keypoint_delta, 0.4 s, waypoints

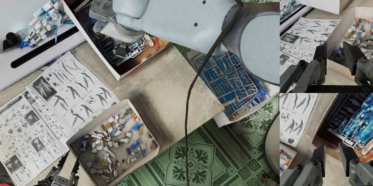R -51 858 421, -15 98 13, 30 -8 95, 23. L -174 898 141, 23 39 89, 91 23 -33, 25. Camera 1245, 0 94 33, 100 0 0

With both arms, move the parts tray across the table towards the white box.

R460504447526497453489507465 L545504484531520468551517484
